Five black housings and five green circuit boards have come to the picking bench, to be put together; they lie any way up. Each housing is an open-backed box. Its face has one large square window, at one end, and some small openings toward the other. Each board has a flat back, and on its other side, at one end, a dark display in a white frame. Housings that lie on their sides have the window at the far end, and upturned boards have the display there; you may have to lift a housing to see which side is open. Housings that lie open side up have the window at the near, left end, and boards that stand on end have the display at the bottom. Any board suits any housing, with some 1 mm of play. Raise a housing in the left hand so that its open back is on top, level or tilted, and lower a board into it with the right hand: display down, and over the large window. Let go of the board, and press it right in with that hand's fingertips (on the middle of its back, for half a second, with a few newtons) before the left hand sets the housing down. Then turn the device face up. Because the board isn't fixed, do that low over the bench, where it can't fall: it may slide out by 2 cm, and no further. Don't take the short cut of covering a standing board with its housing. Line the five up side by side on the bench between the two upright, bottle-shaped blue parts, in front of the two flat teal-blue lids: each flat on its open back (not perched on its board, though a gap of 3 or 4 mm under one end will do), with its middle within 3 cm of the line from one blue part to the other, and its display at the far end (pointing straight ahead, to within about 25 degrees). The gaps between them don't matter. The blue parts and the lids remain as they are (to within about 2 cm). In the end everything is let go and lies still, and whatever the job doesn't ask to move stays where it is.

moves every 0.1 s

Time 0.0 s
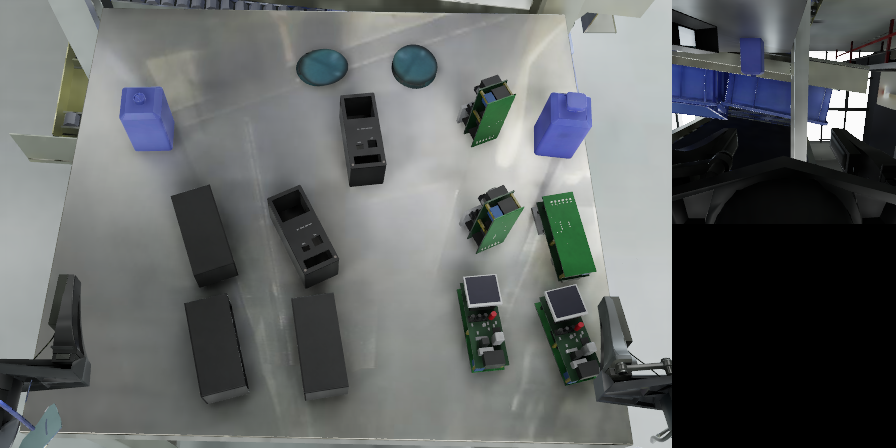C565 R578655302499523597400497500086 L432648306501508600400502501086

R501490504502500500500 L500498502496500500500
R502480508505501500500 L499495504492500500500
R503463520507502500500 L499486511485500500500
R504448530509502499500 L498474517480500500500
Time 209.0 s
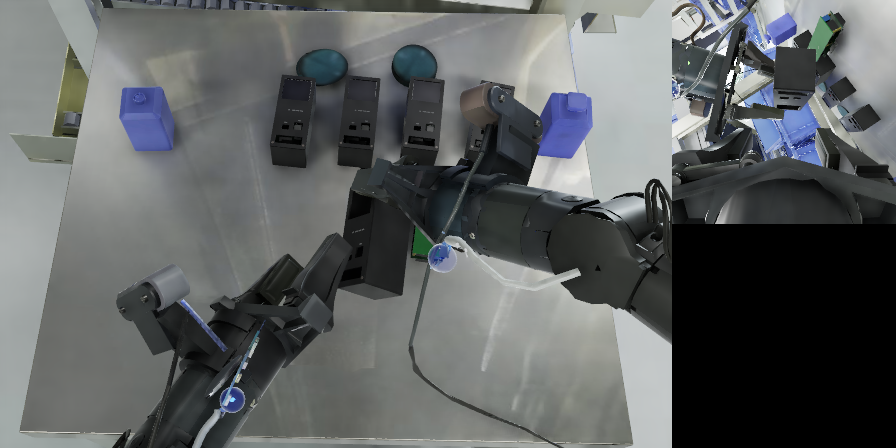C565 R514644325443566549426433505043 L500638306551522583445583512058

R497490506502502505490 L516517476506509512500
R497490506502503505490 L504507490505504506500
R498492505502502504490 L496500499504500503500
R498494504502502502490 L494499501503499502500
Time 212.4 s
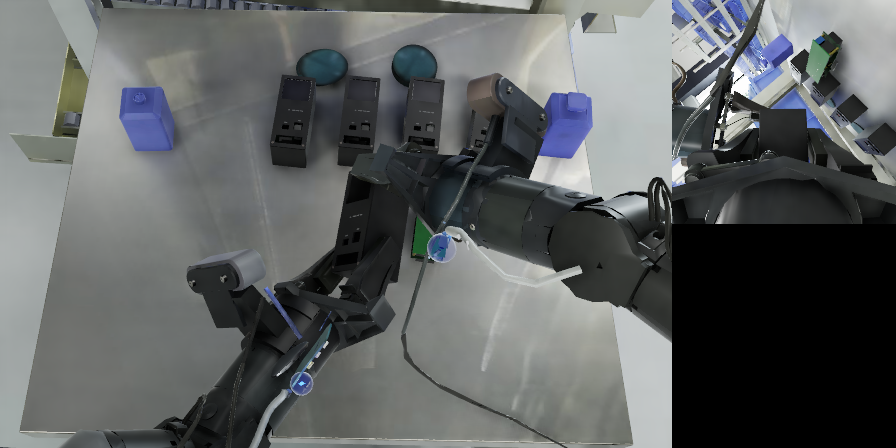C565 R514642328443562553429430506044 L510645312555521581439577521040

R500500498499499500516
R500500498499499500514
R500501499
hold
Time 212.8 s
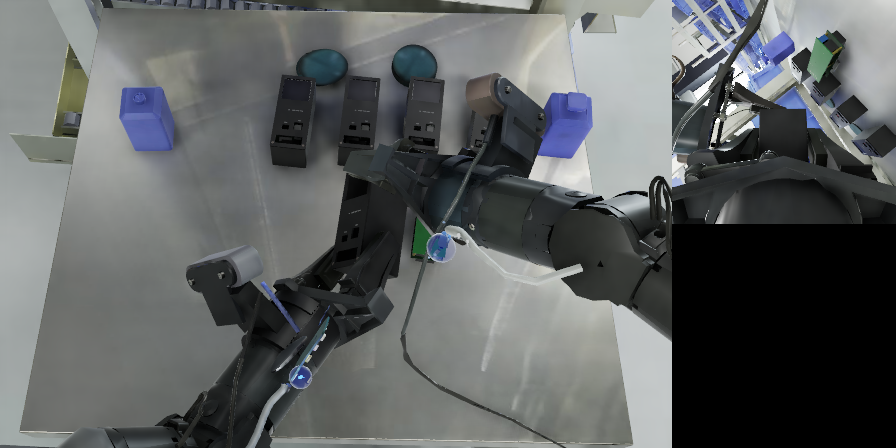C565 R514642327442562553429430506058 L510645313554521582442579518040

hold
hold
R504499496
R507497493499499499500
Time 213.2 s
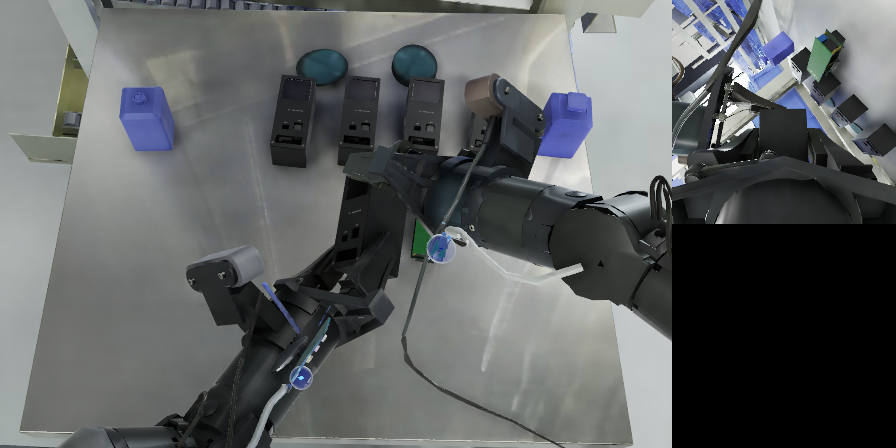C565 R514642326442563552429430505058 L510645313554521582441578519040

R514490487
R520485482
R522482484 L496499499497498495490
R522483486499502500500 L493497499494497489490
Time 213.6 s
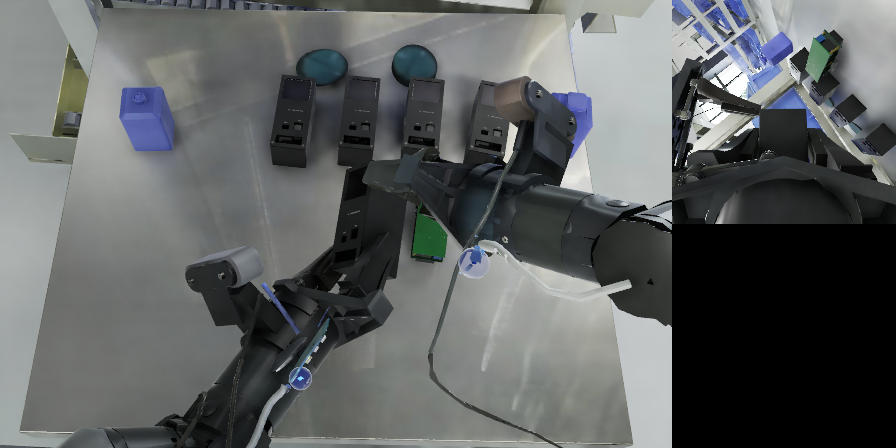C565 R518636321441563551429430504058 L509645313554521582441579518040

R515491492 L486492497489495476490
R509496497 L481488496484493465490
R507510500498502494500 L477485495481493457490
R508521501497501488500 L476484495481493454490
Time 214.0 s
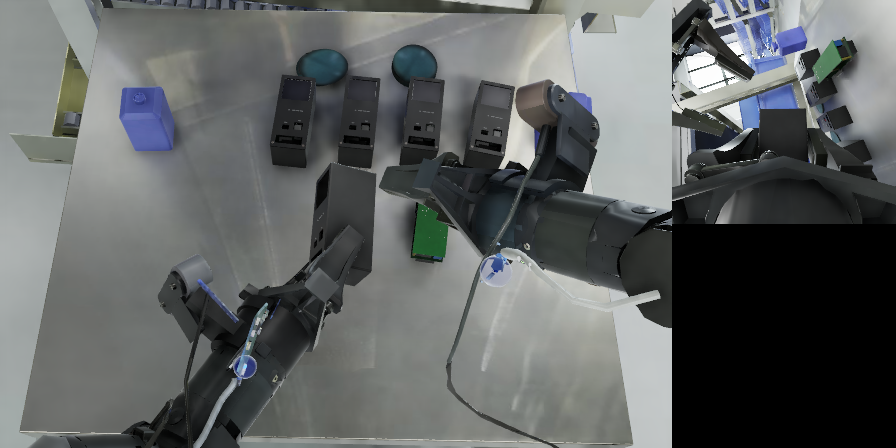C565 R521635319443565551427432506058 L503644312554518582471596498040

R513539501495501476500 L475485494480494453490
R516554502492500468500 L475486494480494452490
R522558508494504461500 L475486494479496452490
R527554513498506458500 L475486494479497452490
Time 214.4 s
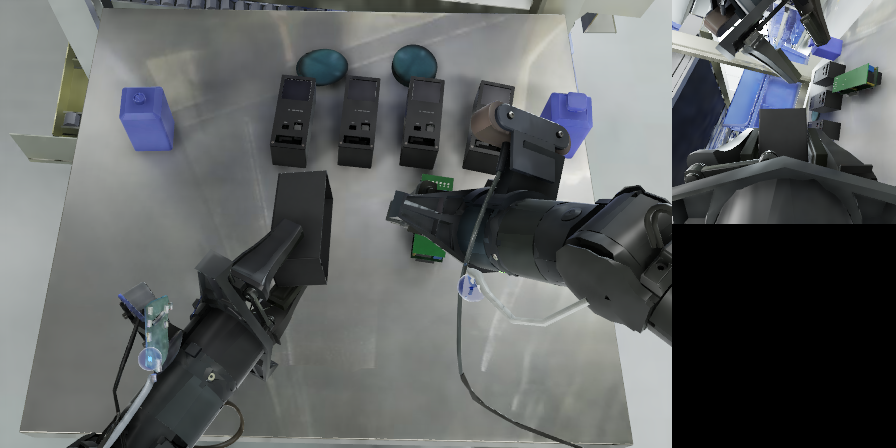C565 R526650320468583545409460509058 L494640310555511583522594473040

R525539522506509460500 L476487493480498452490
R523528528513510463500 L475489494480498452490
R512517526515508472500 L478491495482499458490
R504512522515507479500 L481492495484500464490
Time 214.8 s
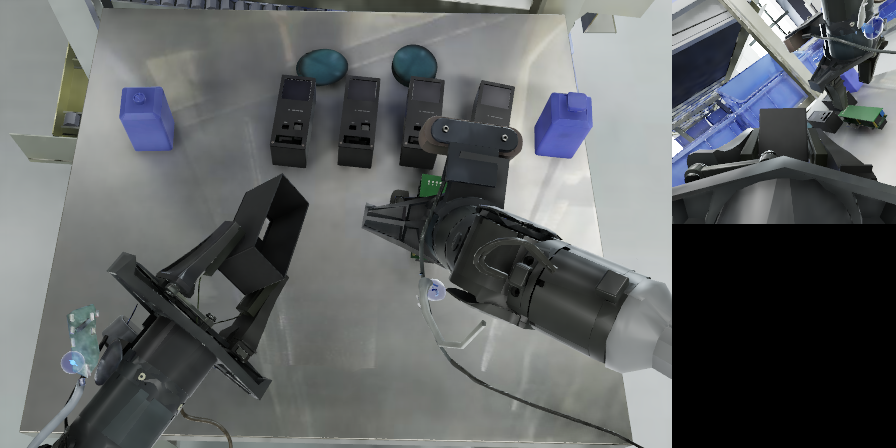C565 R528659326500584554401491514058 L486638309555503583562565456040

R504505515510505486500 L490494496491501477490
R509501510507504490500 L496496498496501488490
R514498506504503492500 L500497499499500495490
R515498505504503492500 L502497499
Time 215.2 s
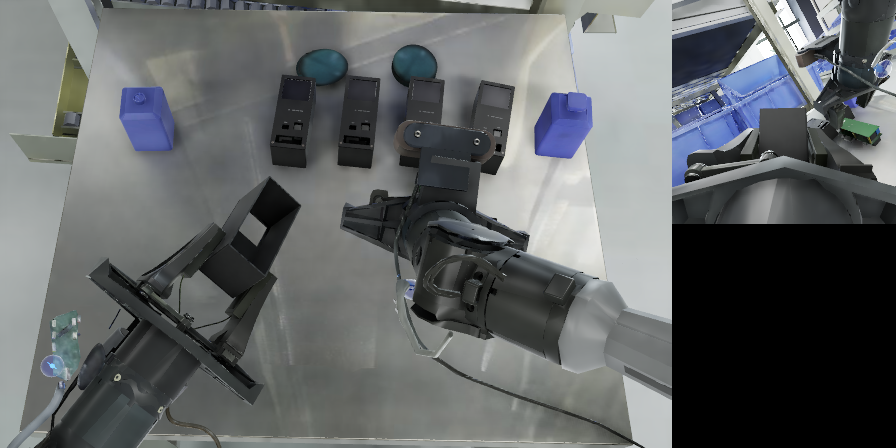C565 R525660328503581558401494514058 L484637308556501583570553452040

R515498505503503492500 L502498500
R516499505503503492500 L501498501
R513498504503502494500
R509499503502501496500
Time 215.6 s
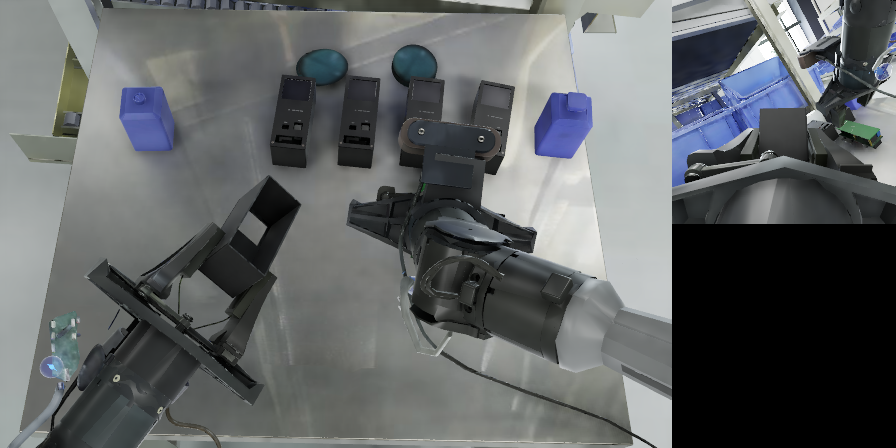C565 R528659329508580560401498516058 L484636308556500583571552453040

R506500501
R504502499
R502502499
R501501499
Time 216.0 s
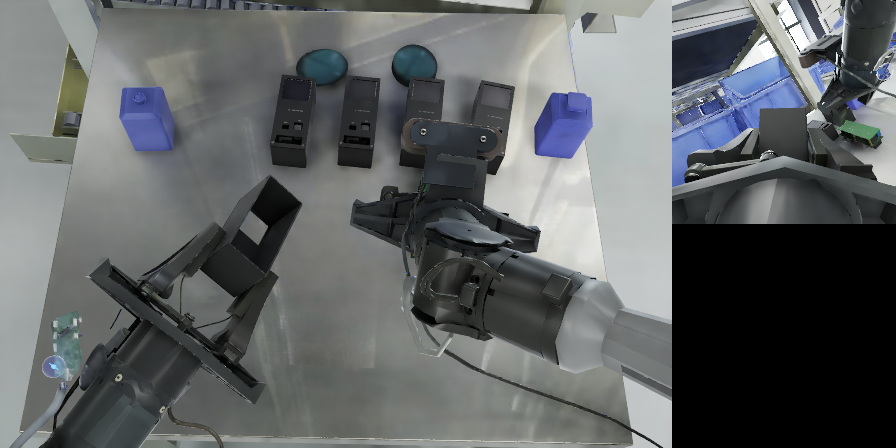C565 R529660329509579560401499516058 L484636308555500583571552453040

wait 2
R500504503
R499508506501499501500
R498517510
R499525514
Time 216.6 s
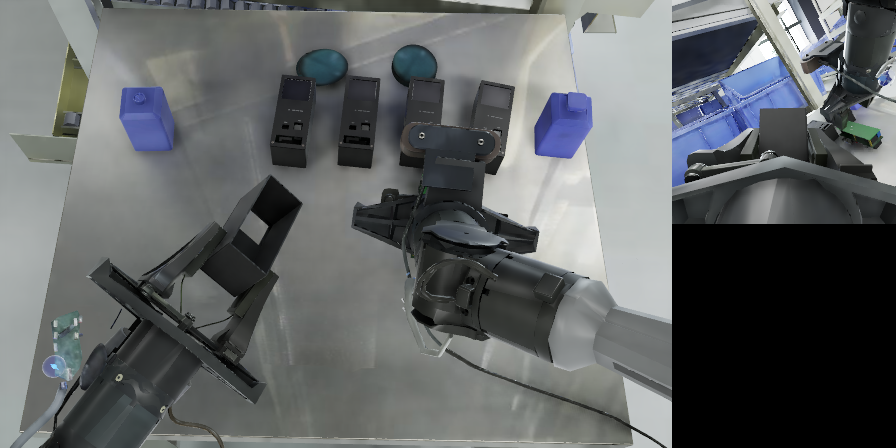C565 R530663330510579561401501515058 L484636308555500583571552453040

R499527516
R501526515
R502520513500501501500
R502516510
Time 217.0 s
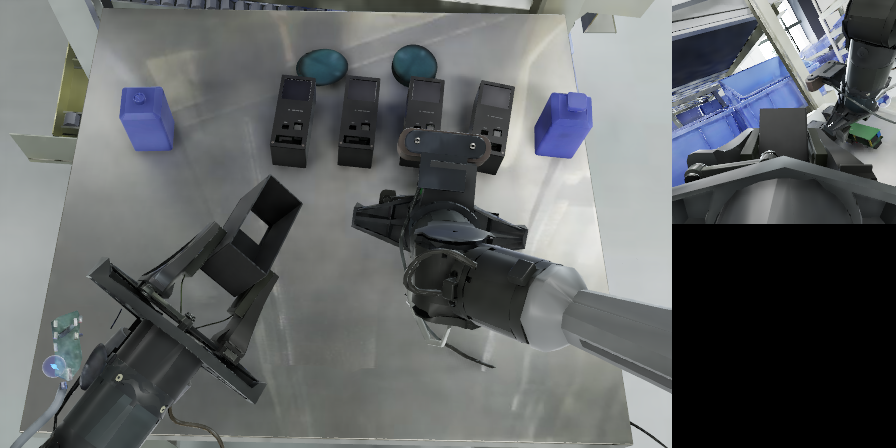C565 R530671334509579561401500515058 L484636308555500583571552453040

R501509507
R501504504
R501501502499501501460
R501500501499501501460
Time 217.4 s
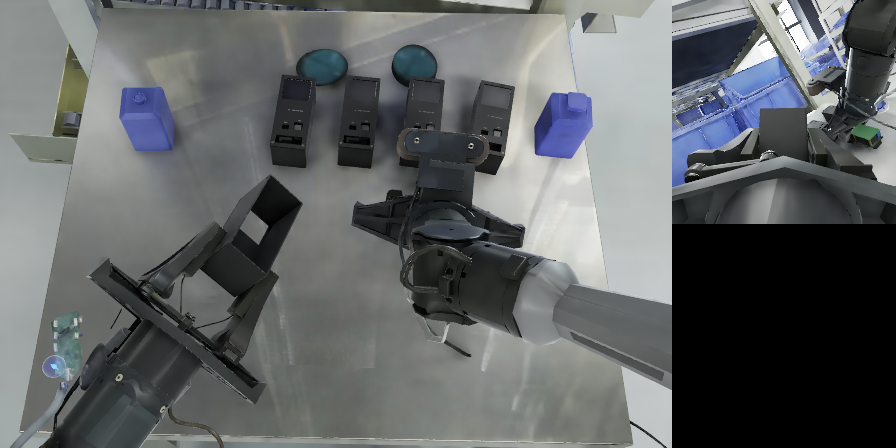C565 R530673336510579561401500515039 L484636308555500583571552453040

R501500501499501501460
R500500501499501501467
R500500500499501501467
R500499500500501500467
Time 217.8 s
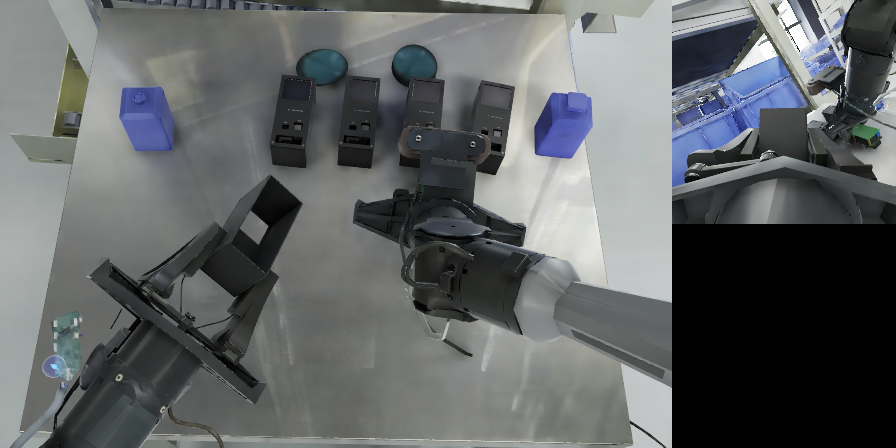C565 R530673336510579560401500516034 L484636308555500583571552453040

hold
hold
R501493498
R502486496499502500490
R497473491497502504490
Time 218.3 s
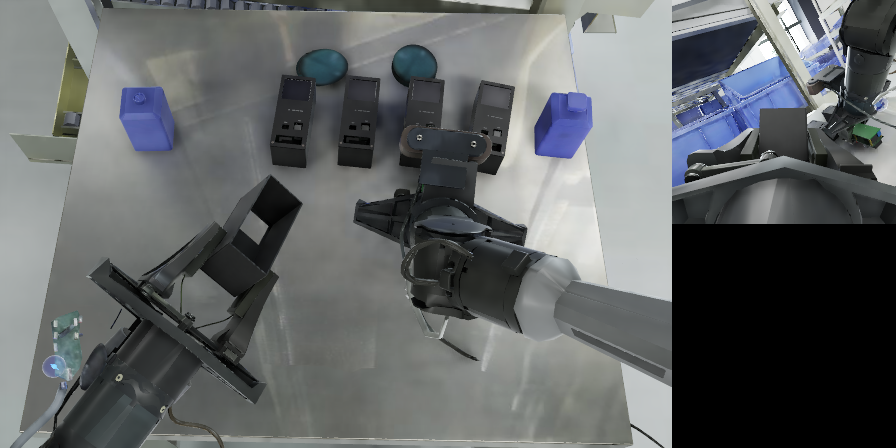C565 R531672335511580558402500518034 L484636308555500583571552453040

R492459487496503508490
R479453482493505520490
R469453477490507530490
R457451475487509541490
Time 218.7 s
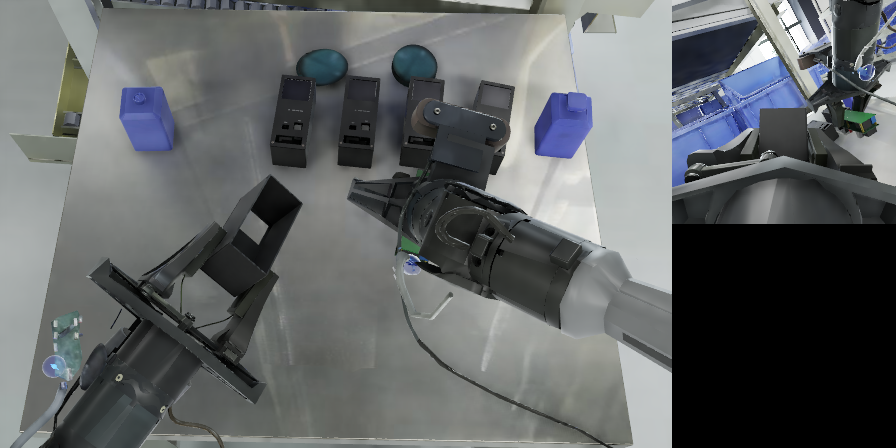C565 R525660329498587550406482528034 L484636308555500583571552453040

R450446476487510547490
R448435479488509550490
R447425481490508552490
R453418484493506549490
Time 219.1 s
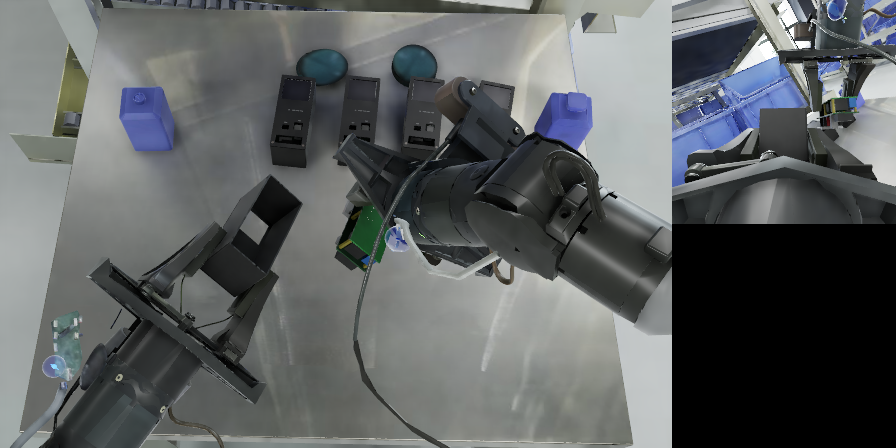C565 R511644321463585537428448546034 L484636308555500583571552453040

R459415486495506546490
R468431490499504536490
R473447494502503528490
R479471496503501517490
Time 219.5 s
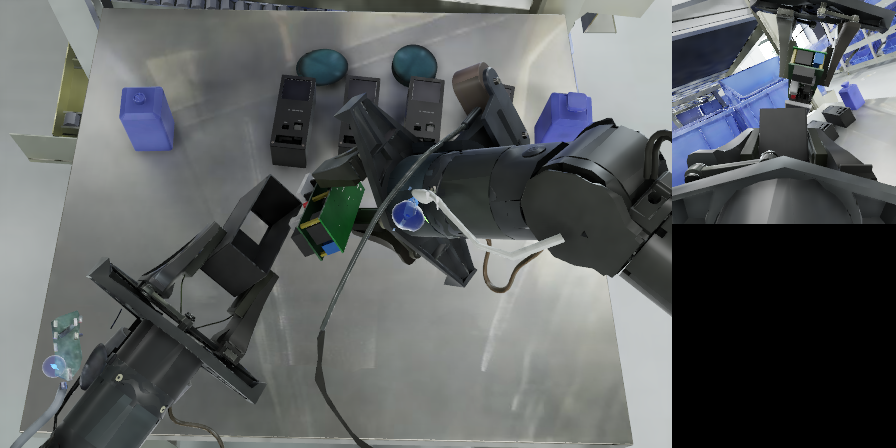C565 R504629317442573535447433553034 L484636308555500583571552453040

R482487497504500511490
R485490498504501508490
R487488501504501509490
R489483504504502509490
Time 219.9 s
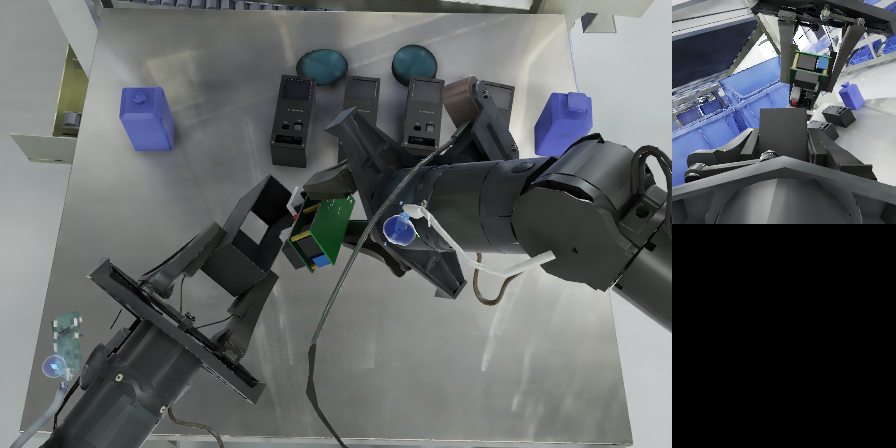C565 R502631315441573534447433553034 L484636308555500583571552453040

R489482505505502509490
R489482505504502509490
R489481505504502509490
R491483505504501508490
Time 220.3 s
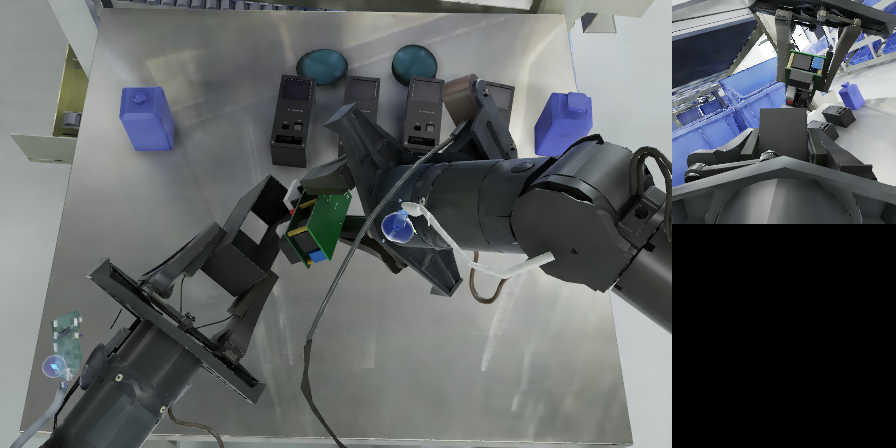C565 R501630316440571536449431552034 L484636308555500583571552453040

R493486504503501507490
R495489502503500505490
R497493501502500503490
R499497501
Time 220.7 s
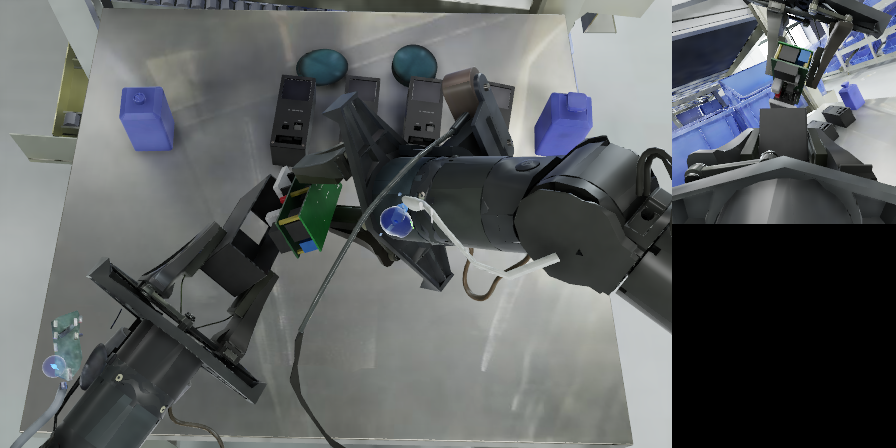C565 R500627316436567538454428551034 L484636308555500583571552453040

hold
hold
hold
R498502500
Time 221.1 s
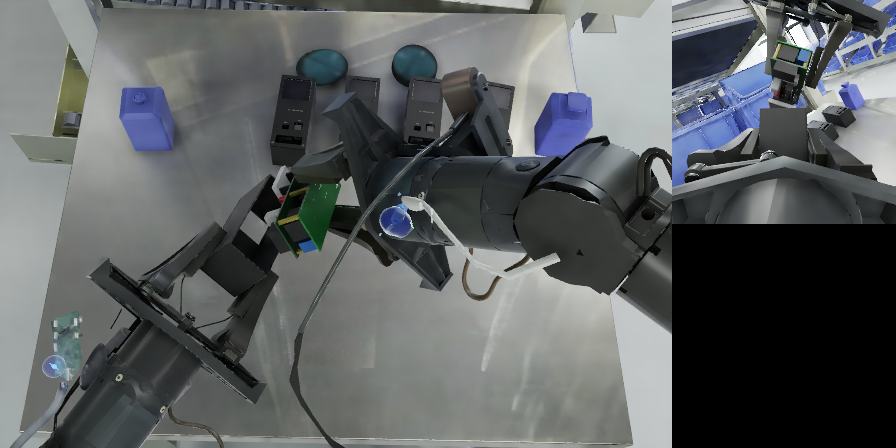C565 R500627316436567538454427551034 L484636308555500583571552453040

R496504499
R495506499
R494509499
R495511499
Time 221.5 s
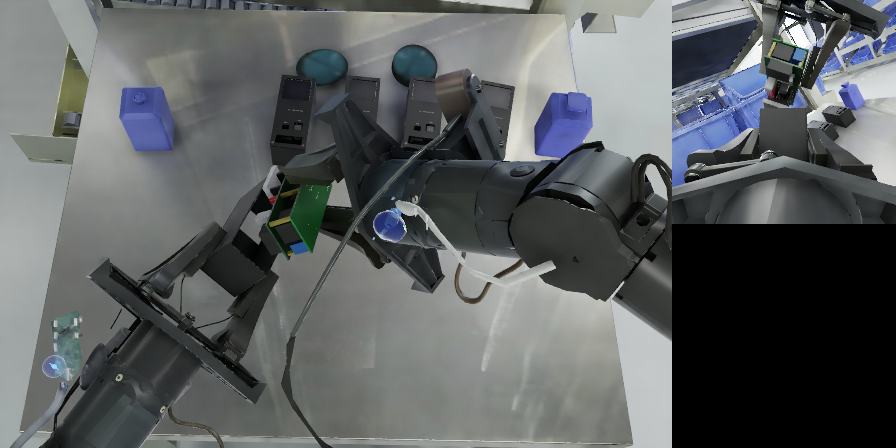C565 R498626316434565538455426550034 L484636308555500583571552453040

R497513500
R498514501498500497490
R500514505498500497490
R501515507498500497490
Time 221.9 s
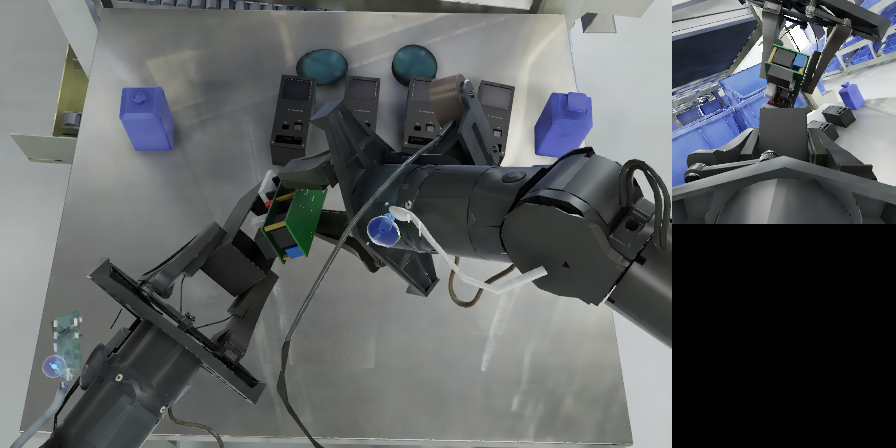C565 R497627315435566538454426549034 L484636308555500583571552453040

R501513506499500497490
R503512508500502496490
R504512510501504495490
R503512508503506493490
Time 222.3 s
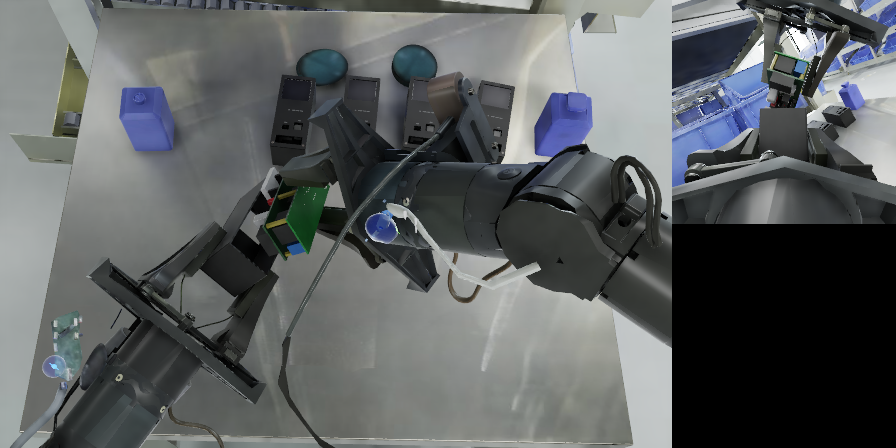C565 R498629317437567539453426549034 L484636308555500583571552453040

R501511506504508492490
R498509501504509493490
R498508500504509494490
R499507501503507495490
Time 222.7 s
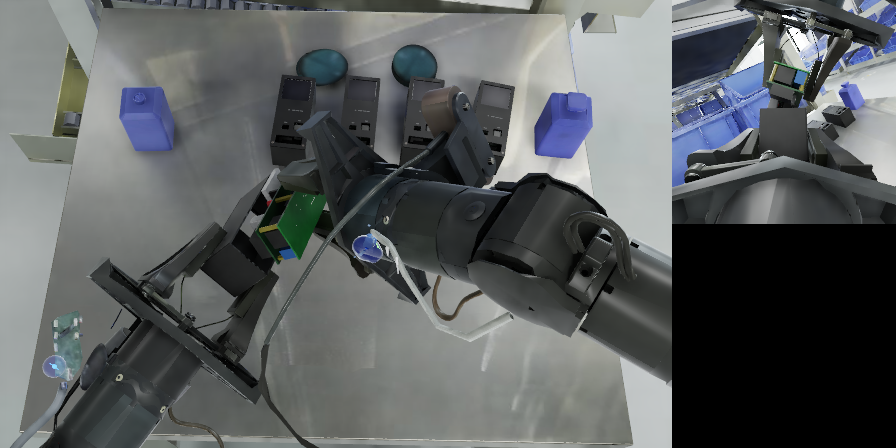C565 R497630316444568547453427550034 L484636308555500583571552453040

R501507500501505496490
R502509499500503496490
R503510497499502496490
R504512496499500494490
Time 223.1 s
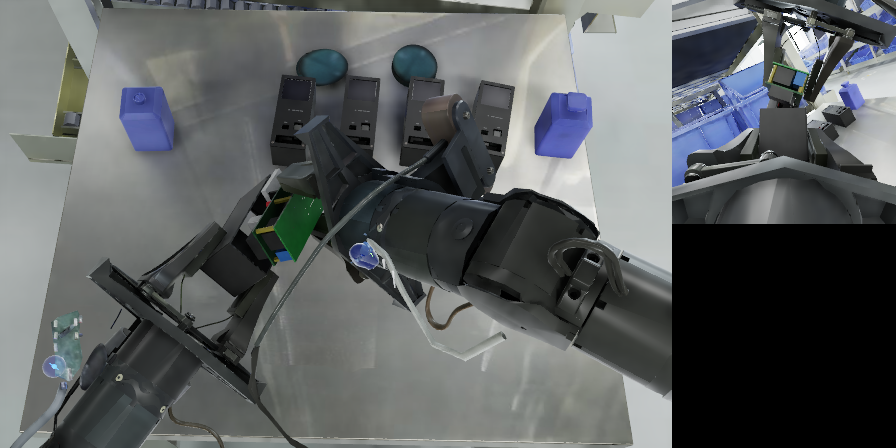C565 R497630316446568549455427551034 L484636308555500583571552453040

R505514494498499492490
R505514494498499492490
R504513495497497489490
R502512496496494486490
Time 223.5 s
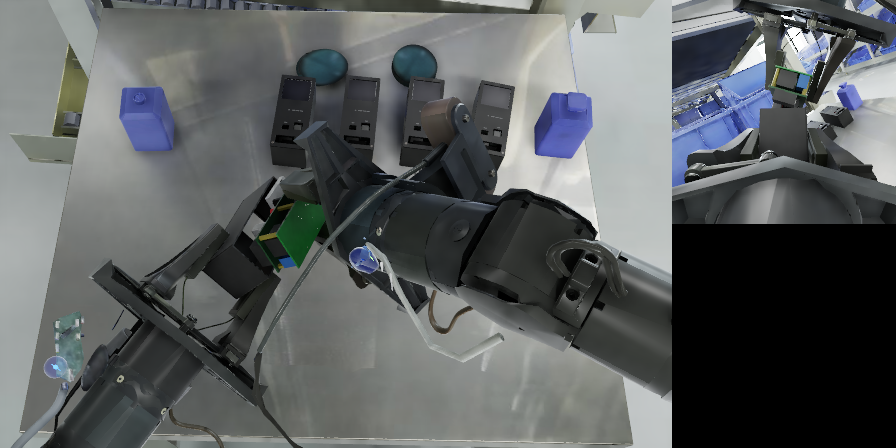C565 R497631315448571548451430552034 L485636307556500583570553452040

R501511498496493483490
R501511499495492482490 L498500501
R500511500494492483490
R500511501493492483490
